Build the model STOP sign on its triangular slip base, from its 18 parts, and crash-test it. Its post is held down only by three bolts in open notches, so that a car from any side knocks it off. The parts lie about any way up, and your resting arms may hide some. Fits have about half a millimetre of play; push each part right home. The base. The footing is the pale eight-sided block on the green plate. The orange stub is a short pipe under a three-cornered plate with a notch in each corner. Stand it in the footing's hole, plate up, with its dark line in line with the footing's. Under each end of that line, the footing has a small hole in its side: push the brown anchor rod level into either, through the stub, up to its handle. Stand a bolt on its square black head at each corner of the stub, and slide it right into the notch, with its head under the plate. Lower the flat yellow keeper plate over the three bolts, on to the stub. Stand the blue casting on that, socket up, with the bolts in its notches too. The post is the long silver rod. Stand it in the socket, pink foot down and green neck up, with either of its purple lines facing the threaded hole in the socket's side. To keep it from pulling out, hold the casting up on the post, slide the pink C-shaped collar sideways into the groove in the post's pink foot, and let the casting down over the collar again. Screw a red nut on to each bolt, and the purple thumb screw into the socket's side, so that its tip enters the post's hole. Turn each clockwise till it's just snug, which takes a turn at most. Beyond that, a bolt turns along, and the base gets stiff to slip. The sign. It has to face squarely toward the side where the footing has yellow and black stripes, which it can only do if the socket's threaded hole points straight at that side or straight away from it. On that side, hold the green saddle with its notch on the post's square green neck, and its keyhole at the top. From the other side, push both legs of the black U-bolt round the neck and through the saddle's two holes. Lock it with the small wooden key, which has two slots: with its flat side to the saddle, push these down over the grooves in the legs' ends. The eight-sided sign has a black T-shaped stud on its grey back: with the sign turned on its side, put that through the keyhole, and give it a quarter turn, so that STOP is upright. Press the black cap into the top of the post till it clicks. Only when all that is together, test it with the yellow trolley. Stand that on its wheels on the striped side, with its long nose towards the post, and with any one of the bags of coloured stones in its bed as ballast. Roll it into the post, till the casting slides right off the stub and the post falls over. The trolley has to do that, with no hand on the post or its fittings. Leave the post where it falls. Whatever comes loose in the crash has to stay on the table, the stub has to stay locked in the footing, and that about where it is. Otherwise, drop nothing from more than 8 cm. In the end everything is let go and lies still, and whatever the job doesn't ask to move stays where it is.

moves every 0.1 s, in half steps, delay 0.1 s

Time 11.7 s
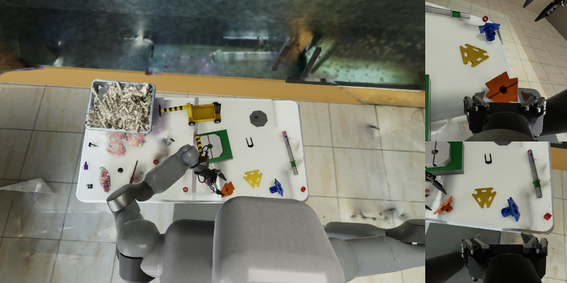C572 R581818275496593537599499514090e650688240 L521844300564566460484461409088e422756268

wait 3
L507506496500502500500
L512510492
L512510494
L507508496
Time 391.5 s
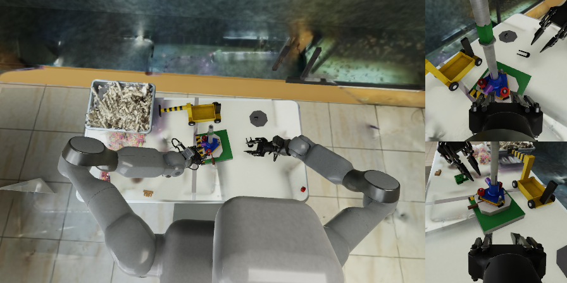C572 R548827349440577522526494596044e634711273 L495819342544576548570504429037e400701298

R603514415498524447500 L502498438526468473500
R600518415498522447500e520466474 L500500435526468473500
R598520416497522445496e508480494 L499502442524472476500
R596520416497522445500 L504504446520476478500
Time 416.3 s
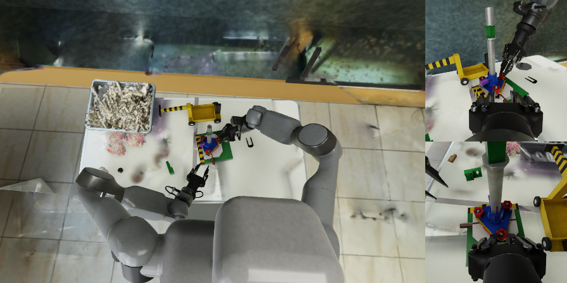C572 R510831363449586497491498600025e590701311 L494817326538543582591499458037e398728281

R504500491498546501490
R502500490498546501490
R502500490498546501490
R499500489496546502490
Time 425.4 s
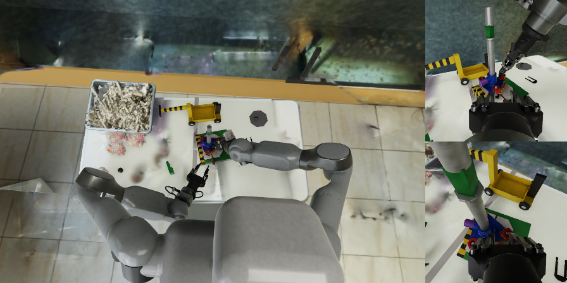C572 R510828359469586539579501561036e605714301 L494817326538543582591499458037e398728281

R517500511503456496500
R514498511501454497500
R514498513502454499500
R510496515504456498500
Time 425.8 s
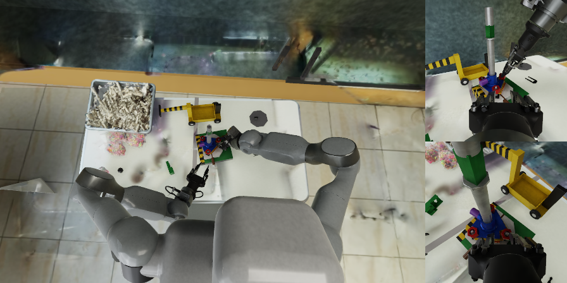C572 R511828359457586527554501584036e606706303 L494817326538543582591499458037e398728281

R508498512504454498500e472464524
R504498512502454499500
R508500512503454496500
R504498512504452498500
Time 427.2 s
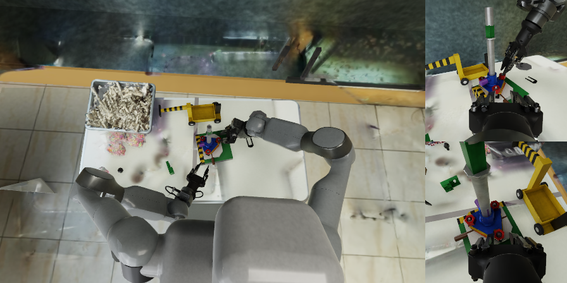C572 R512829363451586512521499598036e599700308 L494817326538543582591499458037e398728281

R501512497
R500508500
R496504497500500500463
R496502497500500500463
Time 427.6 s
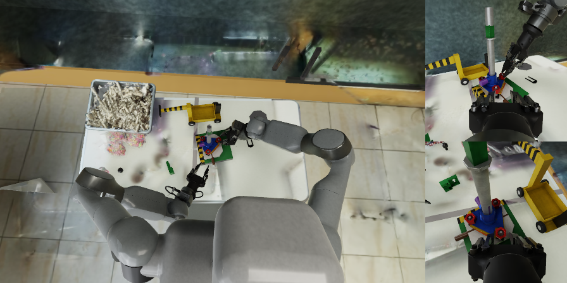C572 R512831363451586512522499598032e599702307 L494817326538543582591499458037e398728281

R497502499500500500473
R496502497500500500476
R496502497500500500476
R499502498500500500476
R499502498500518500490
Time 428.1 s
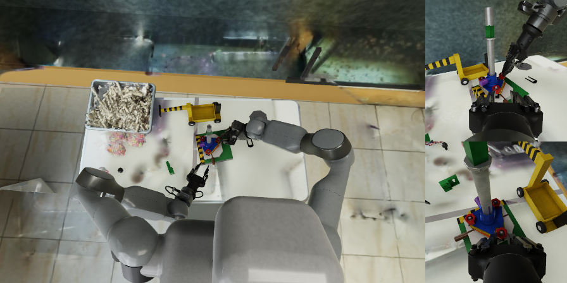C572 R512831363451586512522499598025e599702307 L494817326538543582591499458037e398728281

R499504498500534500490
R499504489498540501490
R499504489496540502490
R499504489496540502490
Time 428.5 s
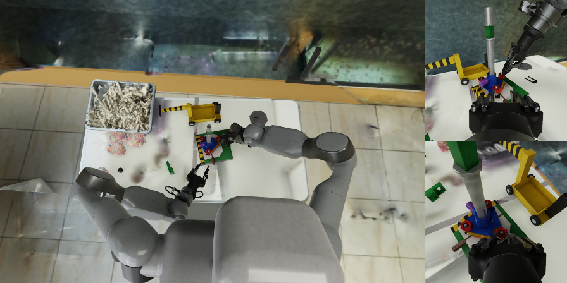C572 R512831364455586524544498590025e602705305 L494817326538543582591499458037e398728281

R499504489498540501490
R497504490498540501490
R497504490498540501490
R499504489498540501490
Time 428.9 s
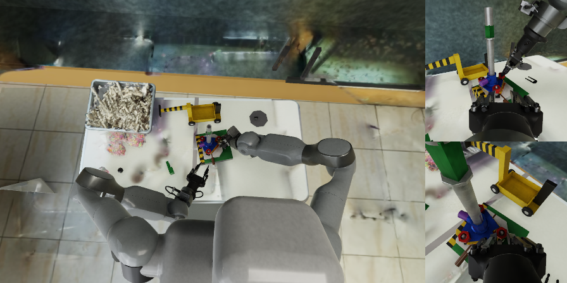C572 R513831363464586536569498573025e604711302 L494817326538543582591499458037e398728281

R496504488497540504490
R494504489497540504490
R493504490498538501490e479530498
R492504488498522501490e483516502
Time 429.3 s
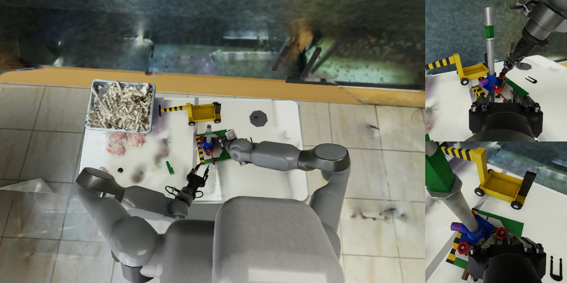C572 R514831363476586545587499548025e603717300 L494817326538543582591499458037e398728281

R490504489
R499504494
R500502496
R500502496
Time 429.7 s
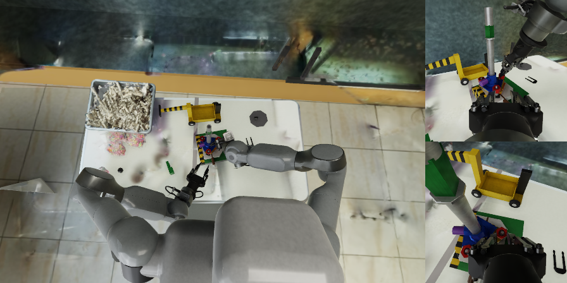C572 R513831362478586546590500543025e601719300 L494817326538543582591499458037e398728281

R500504496
R500502496
R500502496
R500502496
R501502497
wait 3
R501502497500498500514
R501502497500498500506
R501502497500500500505
R502494508
R500494509
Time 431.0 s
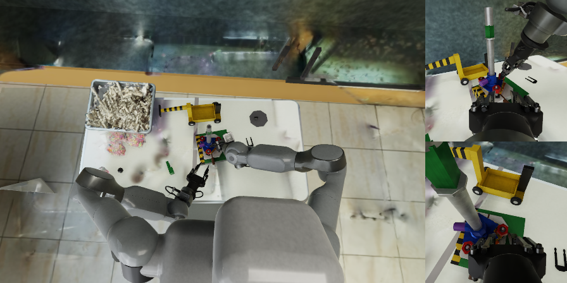C572 R513832360478586545590500544031e601719300 L494817326538543582591499458037e398728281

R499496507
R499488507
R500480504
R500476504
R501480502
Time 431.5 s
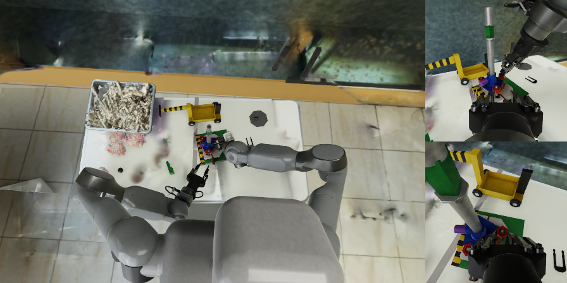C572 R513830361478586546590500543031e602718300 L494817326538543582591499458037e398728281

R501488502500480500506
R501494502499460498506
R514498509501454497505
R515498512504454498500
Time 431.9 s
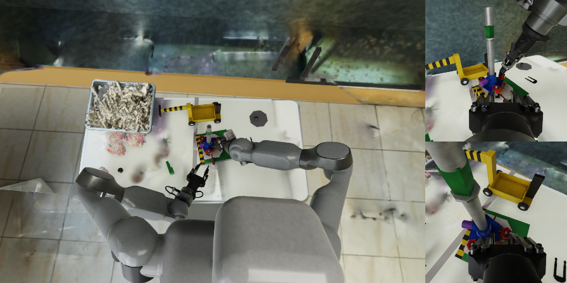C572 R511828360469586540580501560035e604713301 L494817326538543582591499458037e398728281

R516500510503454496500
R516500510501454497500
R513498511501454497500
R511500512503456496500
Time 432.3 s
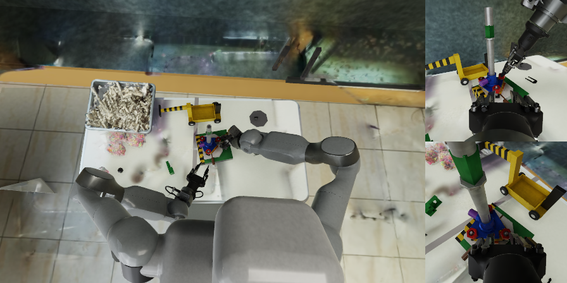C572 R511828360457586527554501584036e606706303 L494817326538543582591499458037e398728281

R506500511504454498500
R506500511502454499500
R508500512503454496500e459474526
R506500512503454496500e452480525
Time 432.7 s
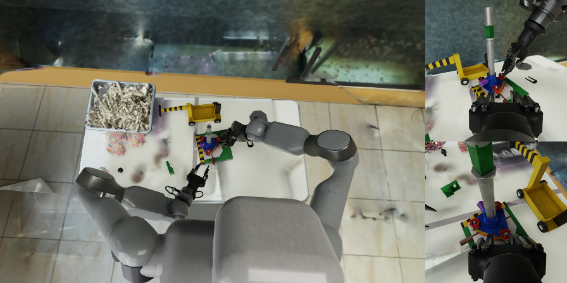C572 R511828361450586511523501597036e601701307 L494817326538543582591499458037e398728281

R503500510503472496500
R504500512503492496500
hold
hold
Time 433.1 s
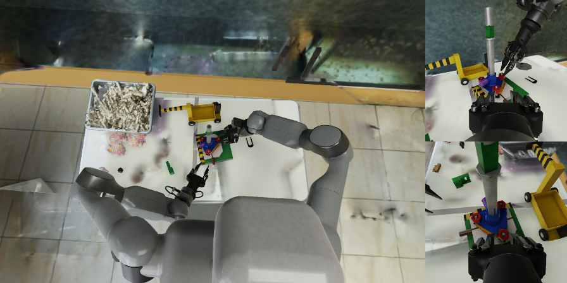C572 R511828362450586504507499600036e596699309 L494817326538543582591499458037e398728281

hold
R499508507500506500500
R499514512500514500500
R498518505500510500500
R496518497
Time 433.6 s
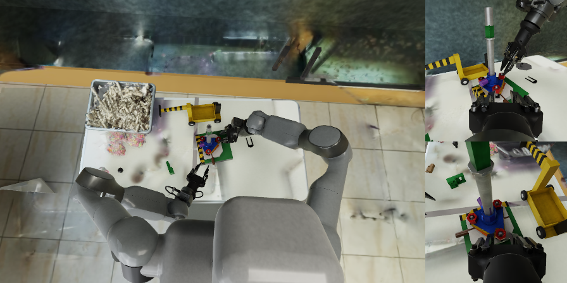C572 R512829364450587507512499599036e596700309 L494817326538543582591499458037e398728281

R497512499
R497508499
R498504501501500502464
R500504500501500502464
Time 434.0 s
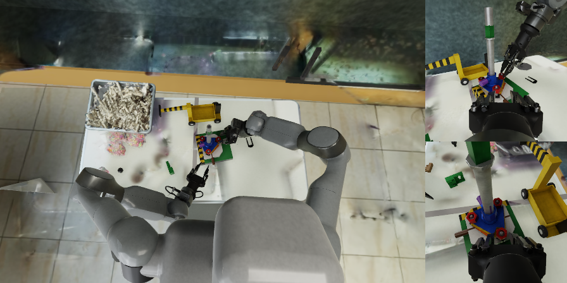C572 R511831363450586507512499599032e596701309 L494817326538543582591499458037e398728281

R500502500500500500473
R500502500500502500475
R502502499500502500475
R502502499500500500475
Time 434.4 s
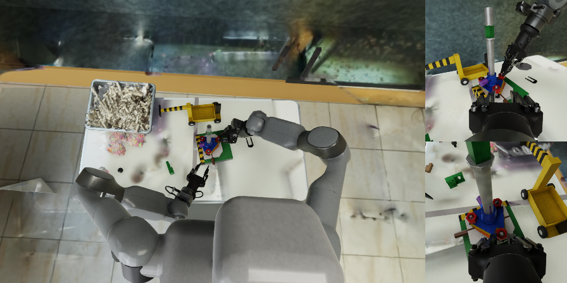C572 R511831364450586507513499599025e596701309 L494817326538543582591499458037e398728281

R501504497498514496490
R499504498496528493490
R499504494495530491490
R501504493495530491490
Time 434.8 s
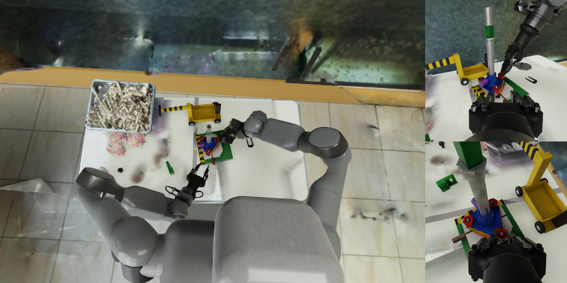C572 R511831364454588513525499597025e597701309 L494817326538543582591499458037e398728281

R500504491497518495490
R500504491
R501504493
R501504493
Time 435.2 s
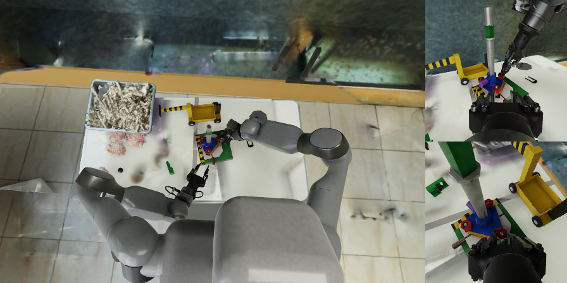C572 R512831364458589517536499593025e597702308 L494817326538543582591499458037e398728281

R501504493
R501504493
R501504493
R502504495
R502504495500500500514
R500504496500500500506
R500504496
R500496504
R499494507
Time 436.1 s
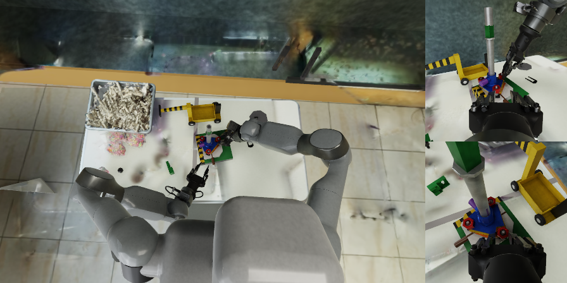C572 R512832363458590516536500593032e598702308 L494817326538543582591499458037e398728281

R498494505
R500488504
R499480503
R500478504
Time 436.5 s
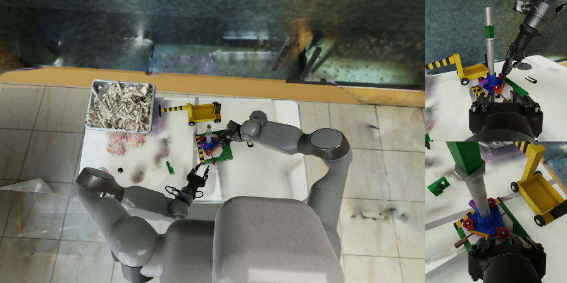C572 R512831363458589516535500594031e598702308 L494817326538543582591499458037e398728281

R500478504
R500486504
R500494504
hold
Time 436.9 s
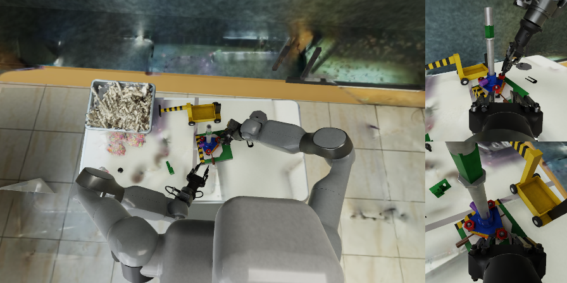C572 R512828363458589516535500594031e599700308 L494817326538543582591499458037e398728281

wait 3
R499506503504522507500
R497516504507542514500
R499524485501526511500
R500522482497506504500
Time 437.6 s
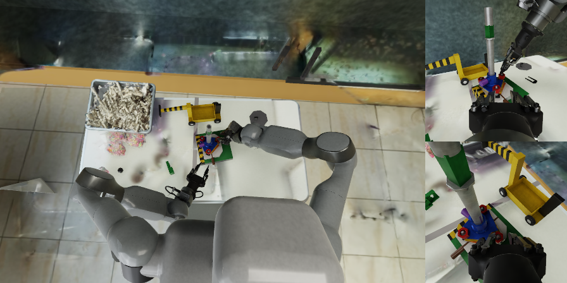C572 R512829365457586527550498586031e602704305 L494817326538543582591499458037e398728281

R499508498
R500506500
R497504499500500500469
R498502501500500500469
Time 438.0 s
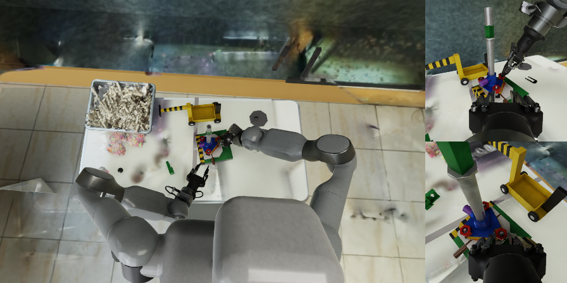C572 R512831363457586527552499586028e603706304 L494817326538543582591499458037e398728281

R497502499500500500476
R497502499500500500476
R497502499500500500476
R499500498500486500490
R499500498500472500490
R500500500500466500490
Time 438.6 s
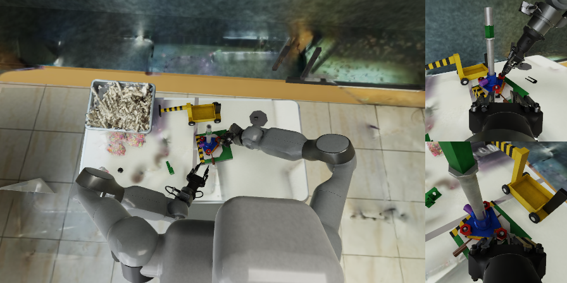C572 R512831363455586524546499589024e602705305 L494817326538543582591499458037e398728281

R500500500500464500490
R500500500499464498490
R499500503501464497490
R499500503502464499490
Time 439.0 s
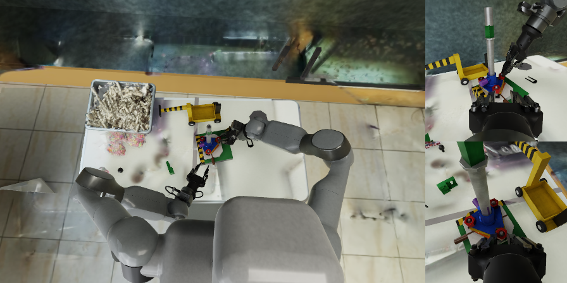C572 R511831363450586511522500598024e598703308 L494817326538543582591499458037e398728281

R499500503502466499490
R502500504502466499490
R500500504502466499490
R500502504501466497490
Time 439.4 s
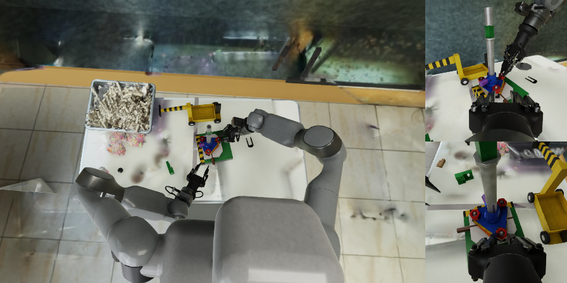C572 R511831363449586499497499600024e592702310 L494817326538543582591499458037e398728281

R499502503501466497490
R499502503502466499490
R499502503500464500490
R500502504500464500490
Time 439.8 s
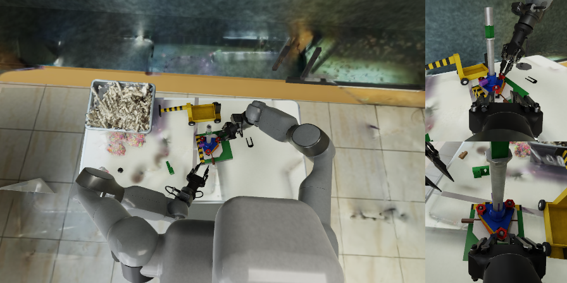C572 R510831363451586486472499596024e584704312 L494817326538543582591499458037e398728281

R497502506502466499490
R498502505502482499490
R496502505
hold
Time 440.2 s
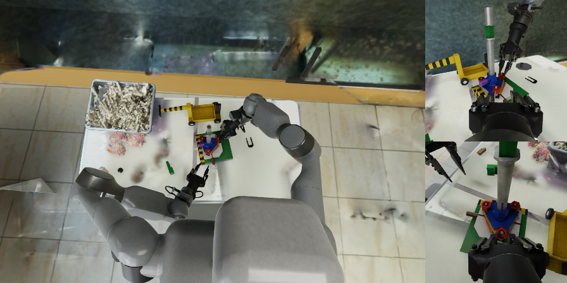C572 R510831364454586478455499589024e575708313 L494817326538543582591499458037e398728281

hold
R500500500500500500514
R500500500500500500508
R500500500500500500507
hold
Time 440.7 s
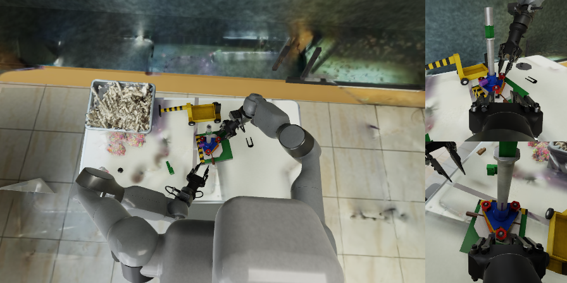C572 R510831364454586478455499589032e575708313 L494817326538543582591499458037e398728281

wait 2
R500494500
R500488500
R503486501
R504488503
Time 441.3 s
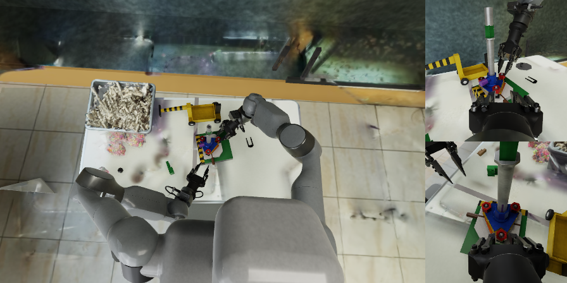C572 R509830363454586478455499589032e576708313 L494817326538543582591499458037e398728281

R503494501
hold
hold
hold
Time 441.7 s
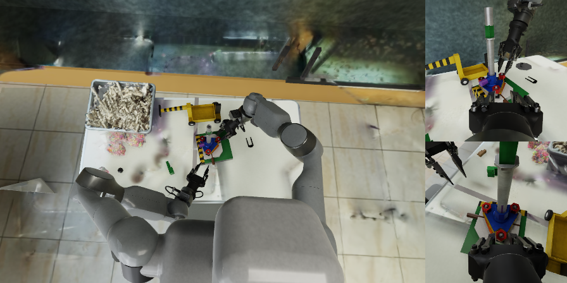C572 R510829363454586478455499589032e577706313 L494817326538543582591499458037e398728281

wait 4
R500500500500522500500
R500500500499546498500
R504498491498552501500
R503496492499552503500
R502496490498554501500
